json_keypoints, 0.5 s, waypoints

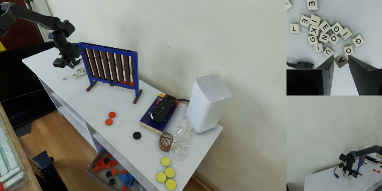R 458 255 56, 11 2 -99, -85 -51 -11, 21. Camera 192 -578 567, 50 51 -70, 70 -71 -1
{"arm": {"points": [444.1, 252.1, 175.4, 475.2, 265.1, 58.4, 440.1, 244.1, 54.0]}}

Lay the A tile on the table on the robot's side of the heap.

{"arm": {"points": [388.0, 282.0, 165.2, 388.9, 255.4, 46.8, 354.5, 266.6, 49.6]}}
